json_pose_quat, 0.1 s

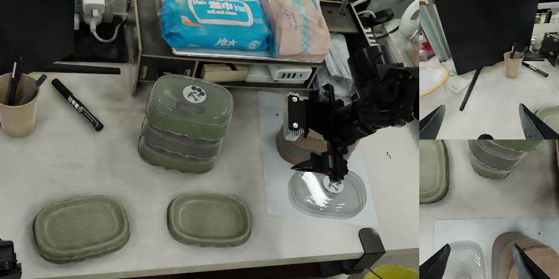R 393 -198 101, 26 39 -88, 96 -16 21, 70. L 244 328 142, 98 12 -13, 12 -99 -4, 88. Camera -105 192 772, 59 -27 -76, -17 -96 21
{"right": {"position": [0.393, -0.198, 0.101], "rotation": [0.060, -0.725, -0.646, -0.232], "gripper": 0.070}, "left": {"position": [0.244, 0.328, 0.142], "rotation": [0.055, -0.750, -0.032, -0.659], "gripper": 0.088}}

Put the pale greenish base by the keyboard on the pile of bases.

{"right": {"position": [0.369, -0.172, 0.088], "rotation": [0.093, -0.726, -0.643, -0.227], "gripper": 0.075}, "left": {"position": [0.244, 0.328, 0.143]}}
